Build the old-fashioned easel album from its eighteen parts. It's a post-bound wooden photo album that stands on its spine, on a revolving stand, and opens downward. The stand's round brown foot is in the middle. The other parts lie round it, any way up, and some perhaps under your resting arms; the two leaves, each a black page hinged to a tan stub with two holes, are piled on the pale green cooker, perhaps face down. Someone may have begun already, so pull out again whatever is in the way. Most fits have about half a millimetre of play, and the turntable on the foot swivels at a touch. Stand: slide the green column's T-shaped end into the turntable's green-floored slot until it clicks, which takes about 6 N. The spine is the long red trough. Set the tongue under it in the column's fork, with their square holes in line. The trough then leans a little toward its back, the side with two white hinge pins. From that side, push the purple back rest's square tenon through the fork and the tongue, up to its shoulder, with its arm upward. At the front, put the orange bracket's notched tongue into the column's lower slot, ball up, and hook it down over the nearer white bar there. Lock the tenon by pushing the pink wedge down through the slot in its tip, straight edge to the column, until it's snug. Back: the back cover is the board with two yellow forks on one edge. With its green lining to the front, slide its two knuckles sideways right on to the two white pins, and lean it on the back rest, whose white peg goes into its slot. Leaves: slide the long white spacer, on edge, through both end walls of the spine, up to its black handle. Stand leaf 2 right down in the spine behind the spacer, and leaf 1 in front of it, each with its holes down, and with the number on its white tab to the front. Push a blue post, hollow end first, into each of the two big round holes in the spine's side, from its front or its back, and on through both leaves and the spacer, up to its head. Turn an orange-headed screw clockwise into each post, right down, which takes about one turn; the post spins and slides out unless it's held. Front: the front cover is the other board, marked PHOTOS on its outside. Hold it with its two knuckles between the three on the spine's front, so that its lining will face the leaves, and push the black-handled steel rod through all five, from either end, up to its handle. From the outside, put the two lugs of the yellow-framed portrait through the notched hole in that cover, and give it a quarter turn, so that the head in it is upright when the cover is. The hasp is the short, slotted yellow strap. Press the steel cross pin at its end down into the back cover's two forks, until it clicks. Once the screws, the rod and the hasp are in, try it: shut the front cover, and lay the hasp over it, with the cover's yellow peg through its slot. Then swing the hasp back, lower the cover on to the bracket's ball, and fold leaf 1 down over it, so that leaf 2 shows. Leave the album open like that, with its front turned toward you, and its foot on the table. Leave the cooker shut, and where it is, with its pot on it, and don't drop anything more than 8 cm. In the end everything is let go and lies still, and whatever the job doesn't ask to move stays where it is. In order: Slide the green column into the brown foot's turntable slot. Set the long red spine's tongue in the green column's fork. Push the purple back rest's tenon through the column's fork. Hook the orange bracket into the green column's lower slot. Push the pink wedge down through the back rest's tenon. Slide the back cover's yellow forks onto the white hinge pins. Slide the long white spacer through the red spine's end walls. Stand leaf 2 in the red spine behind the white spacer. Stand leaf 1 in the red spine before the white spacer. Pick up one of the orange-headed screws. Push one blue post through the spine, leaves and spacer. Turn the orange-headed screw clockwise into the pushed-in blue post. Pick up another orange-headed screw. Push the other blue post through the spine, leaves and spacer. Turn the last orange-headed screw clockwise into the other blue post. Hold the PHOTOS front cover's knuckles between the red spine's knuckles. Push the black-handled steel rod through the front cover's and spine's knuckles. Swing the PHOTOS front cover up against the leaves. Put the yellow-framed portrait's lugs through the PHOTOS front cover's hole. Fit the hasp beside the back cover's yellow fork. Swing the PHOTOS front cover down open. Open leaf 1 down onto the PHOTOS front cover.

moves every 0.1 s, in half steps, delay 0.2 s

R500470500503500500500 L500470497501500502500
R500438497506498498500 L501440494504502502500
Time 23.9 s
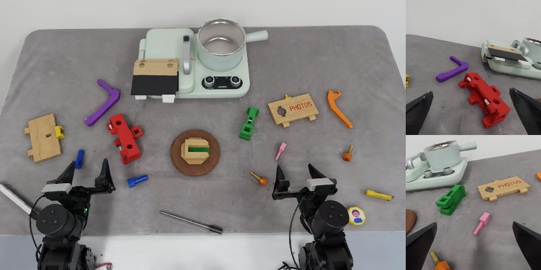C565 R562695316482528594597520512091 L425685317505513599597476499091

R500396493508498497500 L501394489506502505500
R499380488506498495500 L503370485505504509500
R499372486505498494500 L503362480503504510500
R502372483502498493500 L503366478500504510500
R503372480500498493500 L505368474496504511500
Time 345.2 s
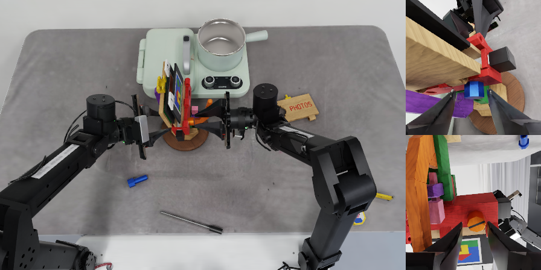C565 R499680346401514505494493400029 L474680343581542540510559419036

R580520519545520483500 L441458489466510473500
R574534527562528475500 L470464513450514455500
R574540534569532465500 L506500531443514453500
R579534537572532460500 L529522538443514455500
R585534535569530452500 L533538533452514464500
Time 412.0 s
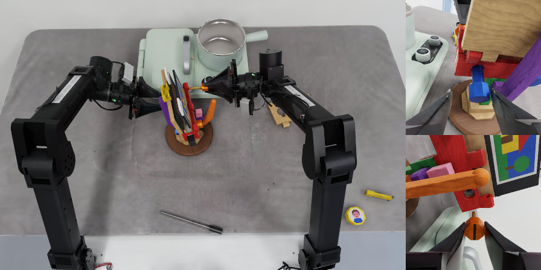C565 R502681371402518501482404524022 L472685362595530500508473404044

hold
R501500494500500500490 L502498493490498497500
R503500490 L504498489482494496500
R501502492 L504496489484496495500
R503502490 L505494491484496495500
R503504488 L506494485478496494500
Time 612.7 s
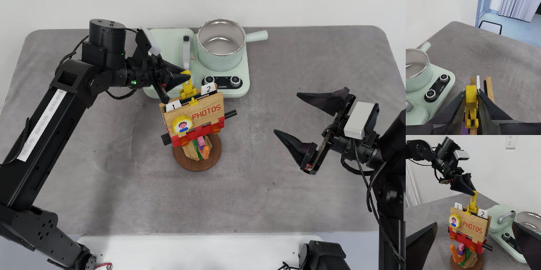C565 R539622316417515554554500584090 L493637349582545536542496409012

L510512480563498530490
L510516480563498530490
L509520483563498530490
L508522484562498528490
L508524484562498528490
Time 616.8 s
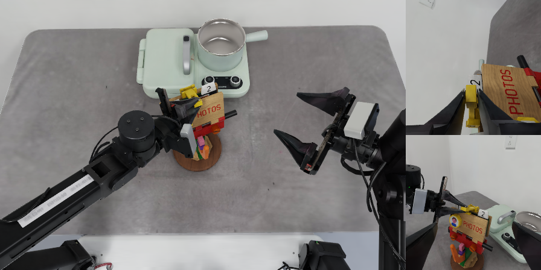C565 R539622316417515554554500584090 L498644339567527570524580446012

L489484521435500472490
L489486521435500472490
L487490523435500472490
L487492523435500472490
L487496525435500472490
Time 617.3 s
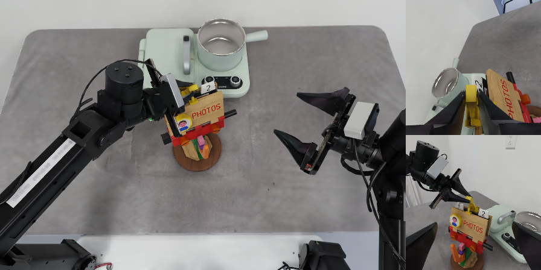C565 R539622316417515554554500584090 L495639344574542553537541417012

L487498525435500472490
L487502525435500472490
L487506525435502472490
L487510525435502472490
L488512524434502473490
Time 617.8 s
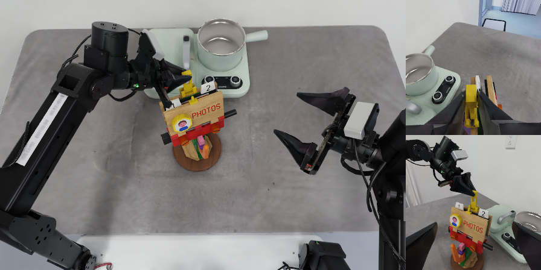C565 R539622316417515554554500584090 L492637353585545528540480411011

L489514521439502476490
L489516519445502477490
L495512509466500486490
L498506501485500494490
hold
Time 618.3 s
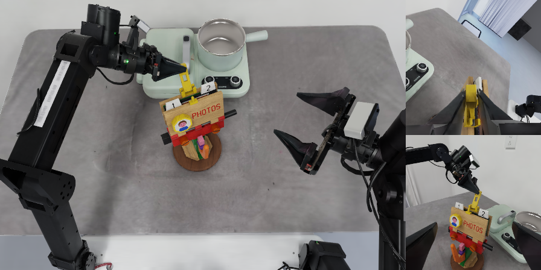C565 R539622316417515554554500584090 L489640358592538512534441426011

hold
hold
hold
L498502501500500500521
L500500500500500500521
L500500500500500500515
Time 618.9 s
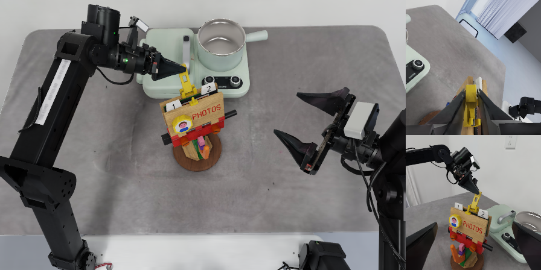C565 R539622316417515554554500584090 L489640358592538511534440427016

hold
hold
hold
R491508517489504499460 L479490499500500500540
R480516536480510497460 L456478496500500500540
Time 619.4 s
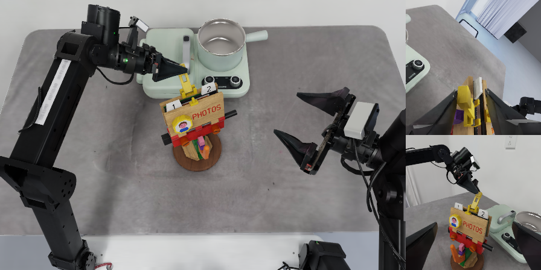C565 R539622316417515554554500584090 L489640358592538511534440427031

R462528549468520494460 L438466495506502498540
R451538555458526492462 L432464494512504499526
R441540545459532486475 L452476494536514498513
R437544536461534482490 L474488492559522498500
R435542524470538478500 L486518485568532503500
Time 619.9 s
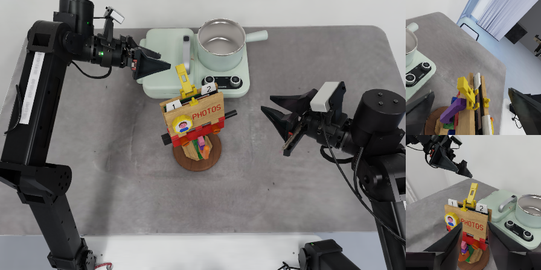C565 R525629326428538558567517573020 L476632357593535513530451418090

R435540520476540475500 L481540479572536508500
R432538517487538477500 L477582467555538513500
R431536518497536477500 L478604459544540514500
R436530519505532481500 L483608458529536511500
R443524518509528485500 L484604459519532508500
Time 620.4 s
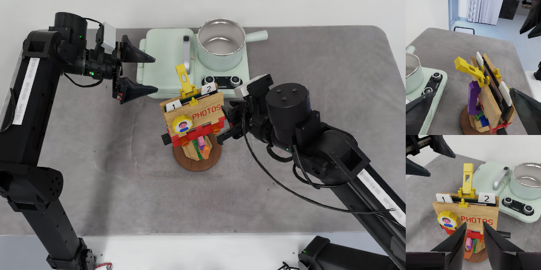C565 R508639329451557566584510554019 L472645351593537504508490401091

R458516517508520491500 L487592467511526504500
R468510517509514495500 L488578471507522502500
R484500512506510498500 L493558478503516500500
R495494506503506500500 L494544482500512500500
R501494504 L496524488497506500500
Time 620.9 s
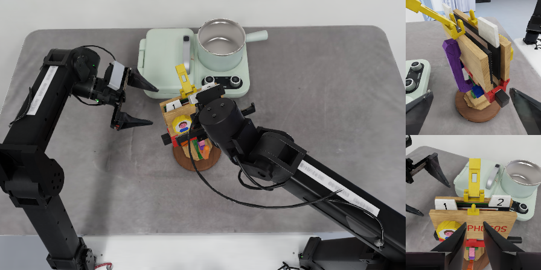C565 R497644332465557574590500543019 L470666344591540490489500401091

L497510492
L498504494
L498504494
L498502494
L498504494
